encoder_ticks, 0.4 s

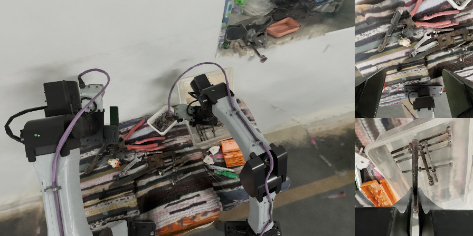R joints 24 120 112 -75 -6 -65, 389 -74 125, 6 14 -99, 100 -1 6, 6. L joints 10 84 109 -86 4 10, 275 273 308, 48 1 -87, -2 -100 -2, 87. Camera 50 38 875, 44 1 -90, 0 -100 -1
2319,3418,3327,1192,1977,1304,6,2163,3009,3288,1070,2097,2164,87

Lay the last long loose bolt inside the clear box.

2239,3467,3356,1144,1919,1040,0,2163,3009,3288,1070,2097,2164,87
